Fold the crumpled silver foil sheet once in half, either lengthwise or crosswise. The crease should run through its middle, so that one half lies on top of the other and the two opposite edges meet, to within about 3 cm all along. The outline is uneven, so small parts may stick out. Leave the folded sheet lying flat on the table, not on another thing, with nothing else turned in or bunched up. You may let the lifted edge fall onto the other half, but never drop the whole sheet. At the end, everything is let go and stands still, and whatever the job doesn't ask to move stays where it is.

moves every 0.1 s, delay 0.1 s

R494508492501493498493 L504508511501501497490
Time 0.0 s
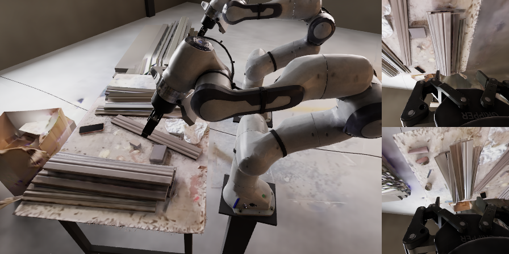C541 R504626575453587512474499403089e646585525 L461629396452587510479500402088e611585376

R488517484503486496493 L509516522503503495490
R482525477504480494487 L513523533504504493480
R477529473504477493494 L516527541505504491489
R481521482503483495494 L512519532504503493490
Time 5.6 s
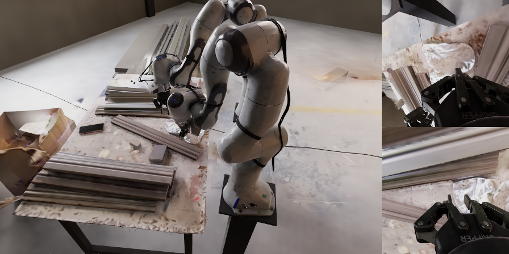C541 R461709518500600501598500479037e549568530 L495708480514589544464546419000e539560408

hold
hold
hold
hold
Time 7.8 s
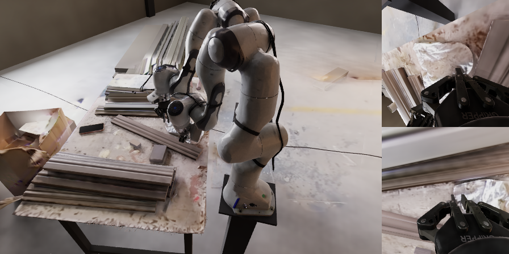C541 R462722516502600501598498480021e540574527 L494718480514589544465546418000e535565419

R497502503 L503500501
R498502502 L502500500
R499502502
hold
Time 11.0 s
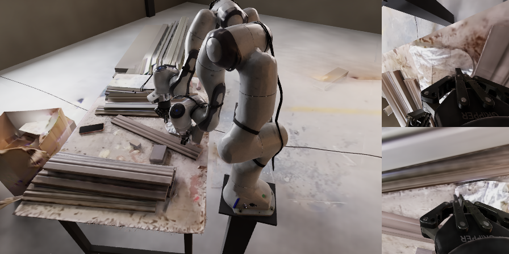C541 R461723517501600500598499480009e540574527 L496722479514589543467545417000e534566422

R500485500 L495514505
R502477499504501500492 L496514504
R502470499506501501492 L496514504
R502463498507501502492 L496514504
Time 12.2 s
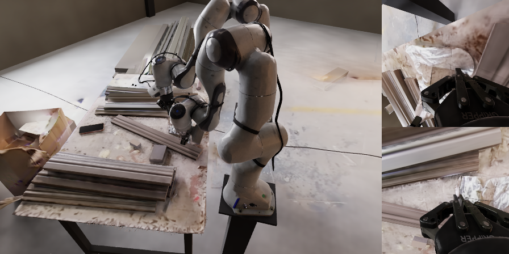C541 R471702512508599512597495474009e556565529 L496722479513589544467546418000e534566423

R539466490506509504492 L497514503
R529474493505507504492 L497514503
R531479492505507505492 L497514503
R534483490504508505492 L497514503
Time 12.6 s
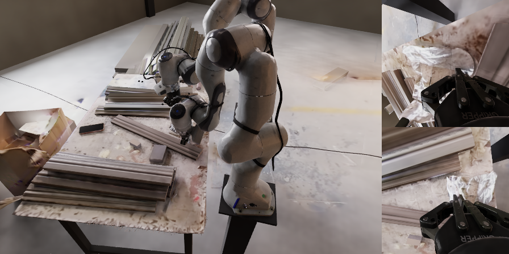C541 R481696508510598515595495468009e565561531 L496722479513589544467546418000e534566423

R529487492504507505492 L497514503
R533490490503508505492 L497514503
R535492489502509505492 L497514503
R529493491502507505492 L497514503
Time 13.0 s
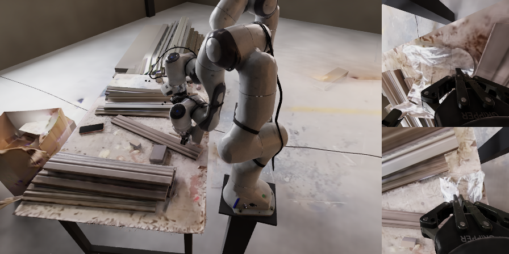C541 R491695504512598516592495461009e571560533 L496722479513589544467546418000e534566423

R532498489501508506492 L497514503
R534502487499509506492 L497514503
R526502489499507506492 L497514503
R527508487497508507492 L497514502
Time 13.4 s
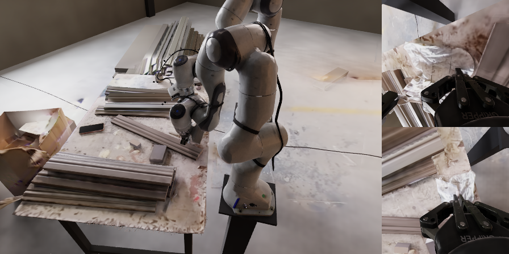C541 R501697501512598517590497456009e575559534 L496722479513589544467546418000e534566423

R529513486495509507492 L497514502
R530519485494509507492 L497514502
R530523485494509507492 L497514502
R526524487494508508492 L497514502
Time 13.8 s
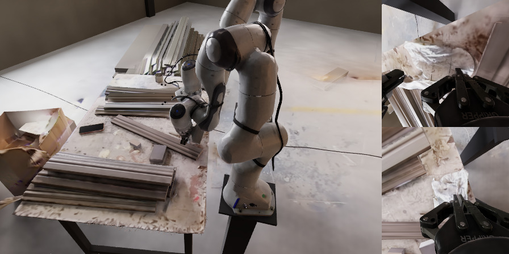C541 R509703498511599513587497452009e577558534 L496722479513589544467546418000e534566423

R521524488494508508492 L497514502
R516524489494507507492 L497514502
R512524490494506506492 L497514502
R507519491496505505492 L497514502
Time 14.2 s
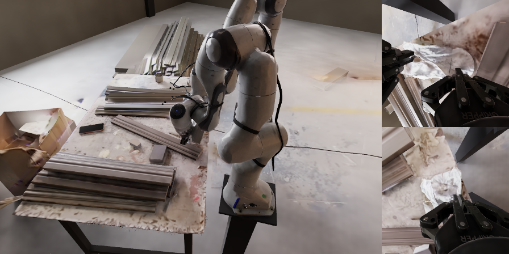C541 R515710496506599508586499448009e577559533 L496722479513589544467546418000e534566423

R504519492496505504492 L497514501
R502518491497505504492 L497514501
R502517492497504504492 L497514501
R502514492497504503492 L497514501
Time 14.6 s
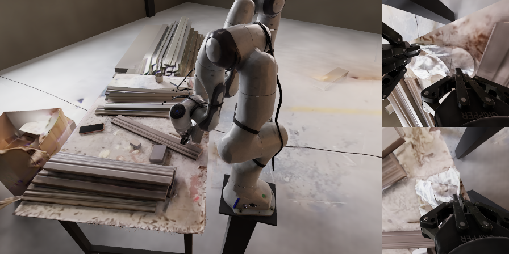C541 R517714496505600506585499447009e574559532 L496722479513589544467546418000e534566423

R501513493497504503492 L497514501
R501512493497503503492 L497514501
R501512494497503503492 L497514501
R501513494497502503492 L497514501
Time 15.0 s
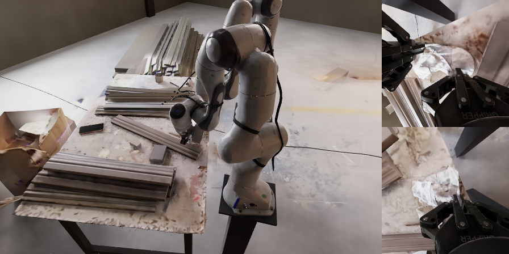C541 R517718495504600504584499445009e571560529 L496722480513589544466546418000e534566423

R500513495498501503492 L497514500
R500510496498501503492 L497514500
R500508496499501503492 L498514500
R500506496 L498514500
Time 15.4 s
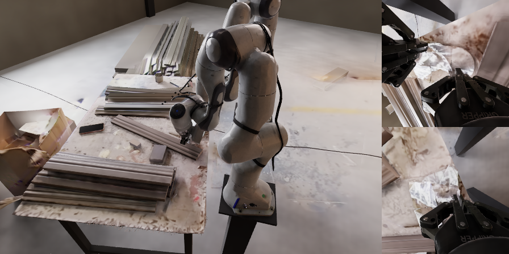C541 R517720494503600503584499445009e569560528 L496722480513589544466546418000e534566423

R500505497 L498514500
R500505497 L498514500
R500505497 L498514500
R500504497 L498514500
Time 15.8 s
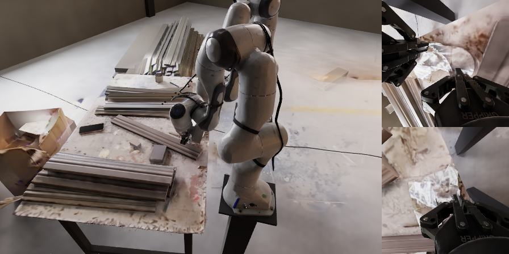C541 R517720494502600502584500445009e569561528 L496722480513589544467546418000e534566423

R500503498 L498514500
R500502499 L498514500
R500502500 L498514500
R500502500500500500516 L498510500
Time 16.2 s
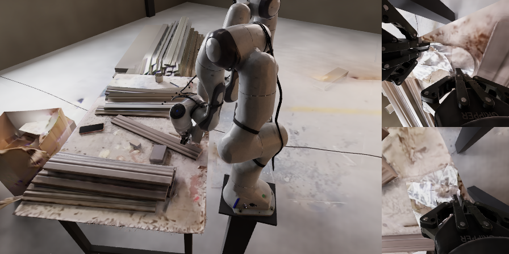C541 R517720494501600501583500444009e569561527 L496722480513589544467546418000e534566423

R500501500500500500516 L498506500
R500499500500500500516 L497498498
R499498501500500500507 L496491496
R497489502 L495480490
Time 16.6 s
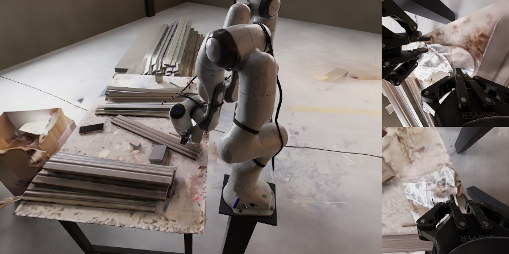C541 R518720493501600501583500445024e569561527 L496722480513589544466546418000e534566422

R497481502 L493469484
R497466502500501500506 L492455478502501500514
R497452502500501500506 L493444474503500500510
R495433501499501501526 L494434470504500500540
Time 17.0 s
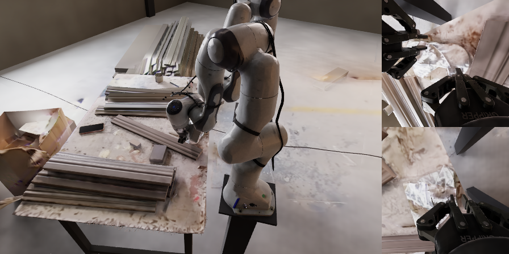C541 R519719493502600502583499445027e571560529 L493717476514590541465543417006e536564416

R494420501499501502520 L496429468505500500528
R495417502499501503520 L499431469506500500539
R497420503499501503507 L503436471506500499526
R498441505499500503500 L506455479505500498513
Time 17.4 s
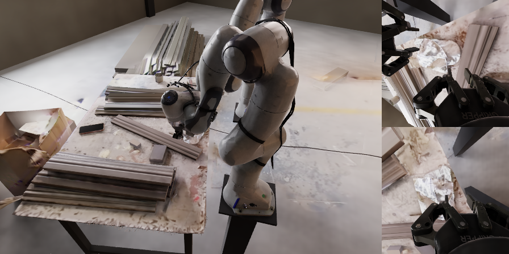C541 R518700492504600502583498445050e587558540 L488698467512590541465543417049e544558393

R498461506499500503500 L508472487504501498500
R497478506 L508486494
R498487506 L507495497
R498489507 L505497498
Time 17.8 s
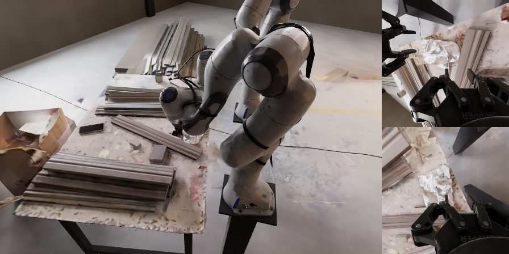C541 R518693492502600501583499445051e595558546 L489692464513589545466546418050e550558382

R498489507 L504497499
R497489506 L503496499
R497489505 L501496500
R498491503 L500495500
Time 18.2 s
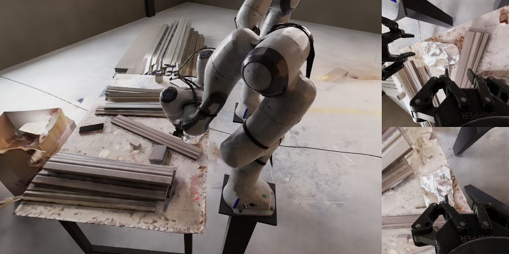C541 R517692493502600501583499444051e597559546 L490692464514589543465546418050e550558382

R500494501 L499495500
L499496500
L499498500
R501503500
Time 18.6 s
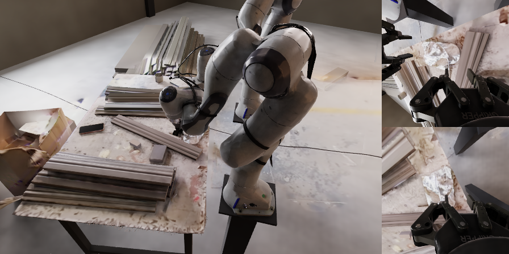C541 R517690494501600501583500444051e599559548 L490691464514588544465546419050e551558381

R501504500
R500503499
R500503499
R499502498
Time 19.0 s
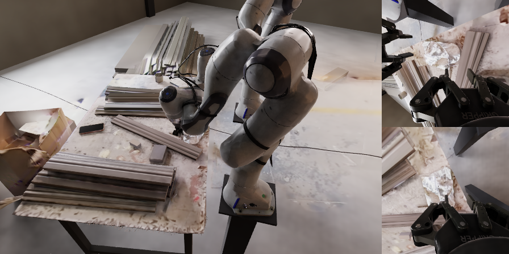C541 R518690494501600501583500445051e599559548 L490691464514588545465547419050e551558381

R499502498
R499502498
R498502499
R498502499
R498502499
R498502499
R499502499
R499502500
hold
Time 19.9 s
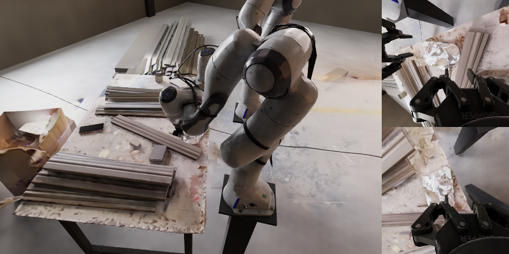C541 R517690494501600501583500445051e599559548 L490691464514588545465547419050e551558381

hold
hold
hold
hold
hold
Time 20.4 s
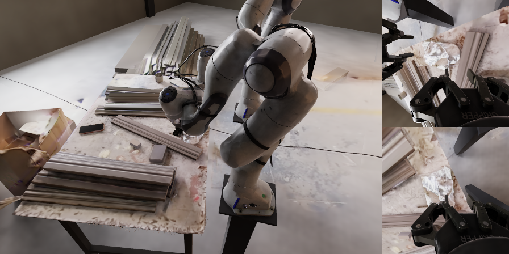C541 R517691494501600501583500444051e598559547 L490691464515588545465547419050e551558381

hold
hold
hold
hold
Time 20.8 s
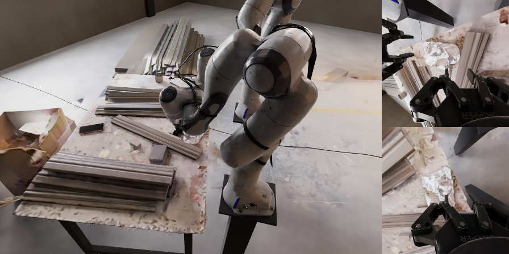C541 R517691494501600501583500444051e598559547 L490691464515588545465547419050e551558381

hold
hold
hold
hold
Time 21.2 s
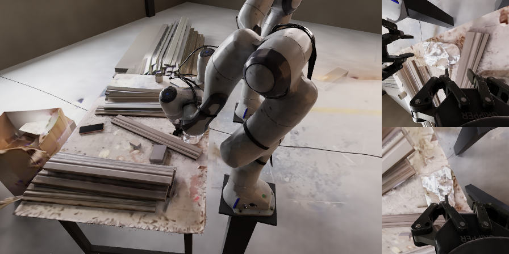C541 R517691494501600501583500444051e598559547 L490691464515588545465547419050e551558381

done
